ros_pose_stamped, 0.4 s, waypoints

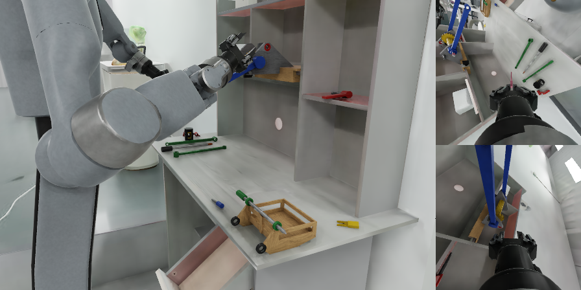R 495 -15 427, 74 56 37, -56 20 80, 45. L 438 474 225, 68 -42 -60, -36 51 -78, 9. Camera 25 -881 410, 38 88 -28, 92 -40 0
right_pose: {position: {x: 0.4954, y: -0.0145, z: 0.4270}, orientation: {x: 0.111, y: 0.550, z: 0.621, w: 0.547}}
right_gripper: {position: 0.0453}
left_pose: {position: {x: 0.4378, y: 0.4740, z: 0.2251}, orientation: {x: -0.335, y: 0.829, z: -0.363, w: 0.264}}
left_gripper: {position: 0.0087}

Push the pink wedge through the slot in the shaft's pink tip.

right_pose: {position: {x: 0.4952, y: -0.0143, z: 0.4268}, orientation: {x: 0.111, y: 0.550, z: 0.621, w: 0.547}}
right_gripper: {position: 0.0450}
left_pose: {position: {x: 0.4450, y: 0.4499, z: 0.2507}, orientation: {x: -0.258, y: 0.844, z: -0.367, w: 0.294}}
left_gripper: {position: 0.0000}
